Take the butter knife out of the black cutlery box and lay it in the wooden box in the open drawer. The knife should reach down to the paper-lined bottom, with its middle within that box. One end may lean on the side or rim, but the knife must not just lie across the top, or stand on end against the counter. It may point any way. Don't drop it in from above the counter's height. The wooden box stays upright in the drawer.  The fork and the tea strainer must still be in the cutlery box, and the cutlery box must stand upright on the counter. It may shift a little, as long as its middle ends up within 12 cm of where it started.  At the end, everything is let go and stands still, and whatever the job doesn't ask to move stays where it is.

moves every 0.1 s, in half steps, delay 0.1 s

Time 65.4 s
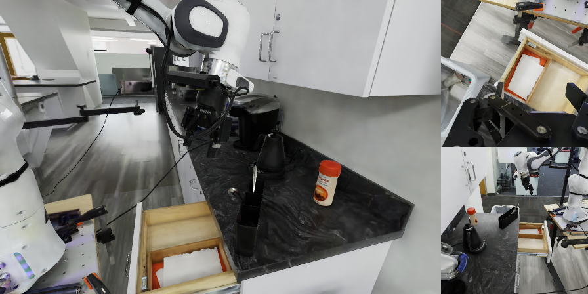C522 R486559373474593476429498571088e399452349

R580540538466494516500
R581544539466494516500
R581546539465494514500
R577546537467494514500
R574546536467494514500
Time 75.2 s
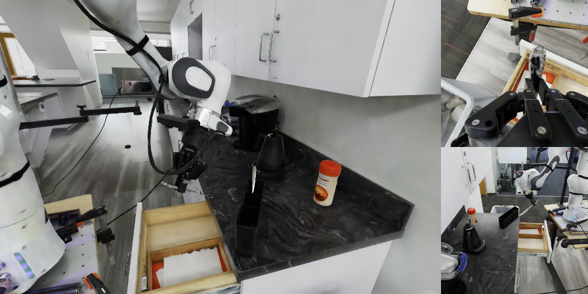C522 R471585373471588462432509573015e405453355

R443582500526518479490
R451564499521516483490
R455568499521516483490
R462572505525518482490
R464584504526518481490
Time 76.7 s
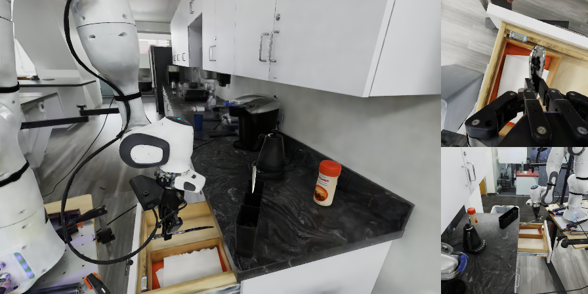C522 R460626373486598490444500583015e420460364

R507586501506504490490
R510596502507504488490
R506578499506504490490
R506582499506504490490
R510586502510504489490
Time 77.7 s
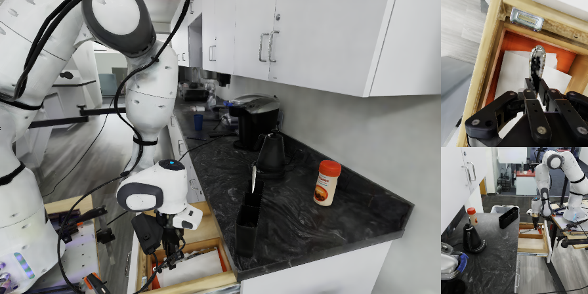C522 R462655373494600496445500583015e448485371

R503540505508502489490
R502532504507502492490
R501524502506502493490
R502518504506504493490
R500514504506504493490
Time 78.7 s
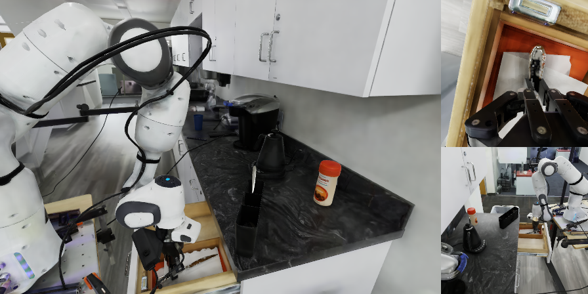C522 R463666374498600498444501583015e456498372

R498498505505504497490
R498496505505504497490
R498494505505504496490
R497494504
R496494502
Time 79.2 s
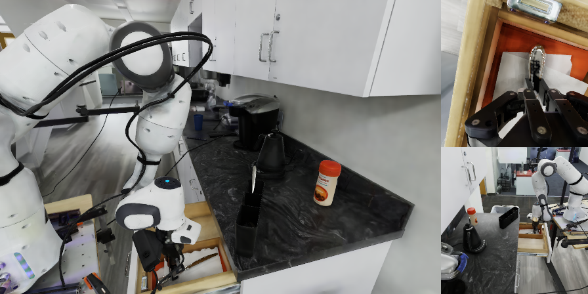C522 R463667374499600499445500584015e457499371

R493494499
R493494499
R495494498
R497496499
R500496500
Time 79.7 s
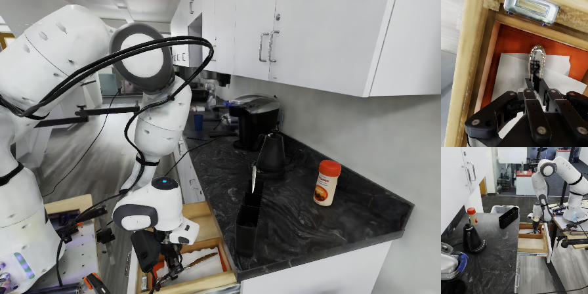C522 R463667374500600500446500584015e457499370

R500496500
R502496499
R502496499
R502496499
R502496499
R502496499
R500496500
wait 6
R500500500500500500522
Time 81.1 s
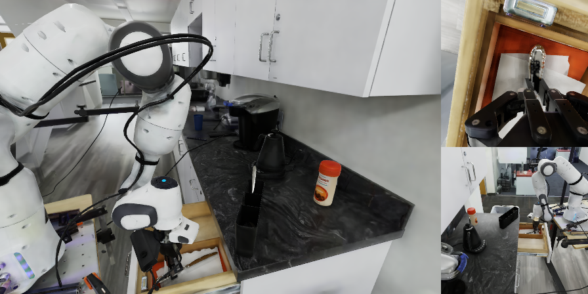C522 R463666374500600500446500584015e457499370

R500500500500500500523
R500500500500500500522
R500502500500500500513
hold
hold
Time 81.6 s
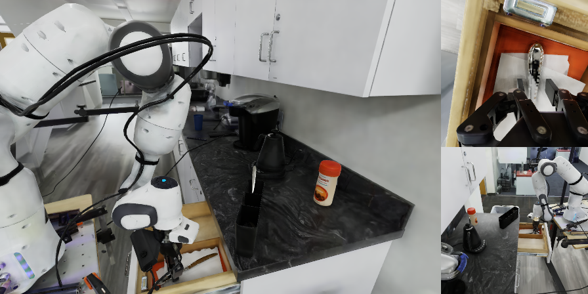C522 R463666374500600500446500584037e457498370

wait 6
R500468500
R500436500
R500396500
R499364498
R496344500499500503540
R493336499499500503540
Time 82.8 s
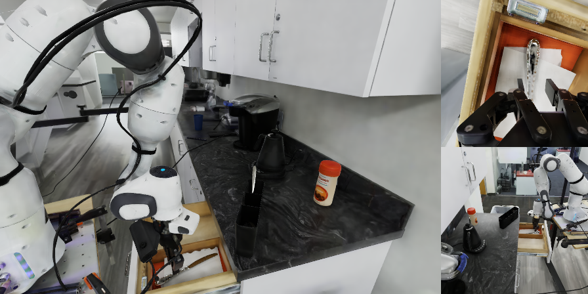C522 R464655375501600500446500584038e451488368

R489340496499500503540
R488348494499500503537
R488390493499500503528
R490430494498500501518
R490464494498502501508
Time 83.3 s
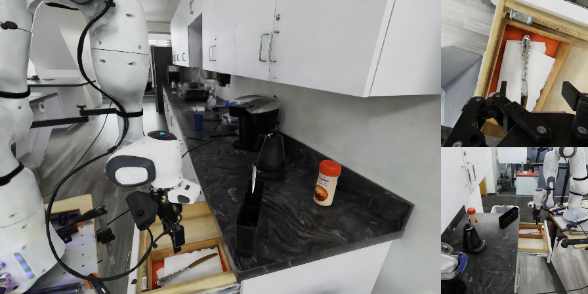C522 R464632375500600500445500584084e430465363

R491486495
R495496498
hold
R502496499
R504496500
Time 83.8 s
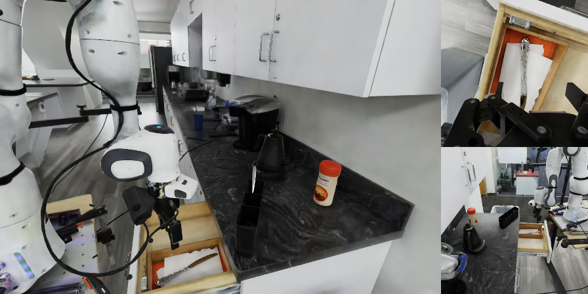C522 R462629374500600500446500584088e425462362

R505496502
R505496502
R504498500
hold
hold
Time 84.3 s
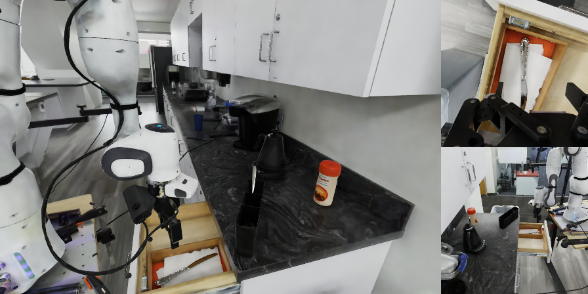C522 R462628374500600500447500585088e424461362

hold
hold
hold
hold
hold
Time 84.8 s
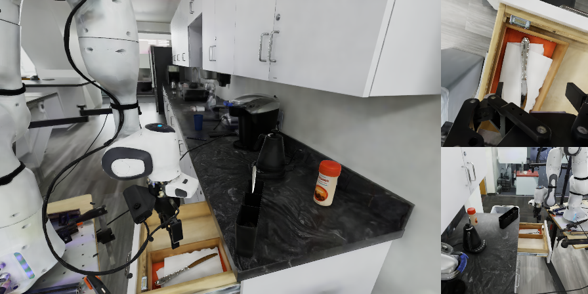C522 R463628374500600500446500584088e424461362

hold
hold
hold
hold
hold
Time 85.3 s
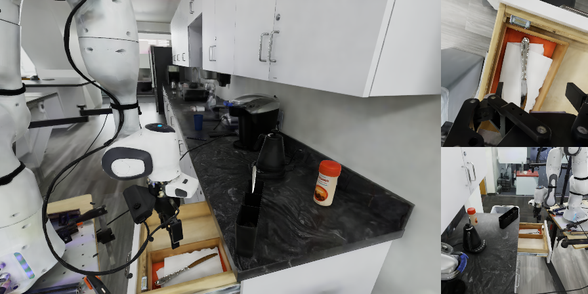C522 R463628374500600500446500584088e424461362

hold
hold
hold
hold
hold
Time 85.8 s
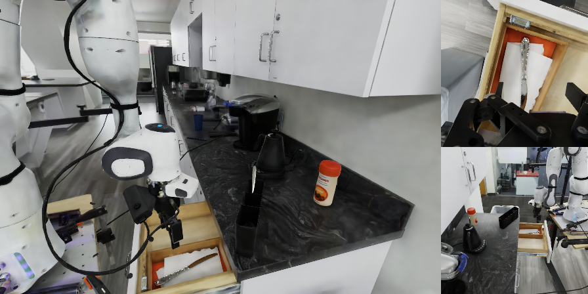C522 R463628374500600500446500584088e424461362

done
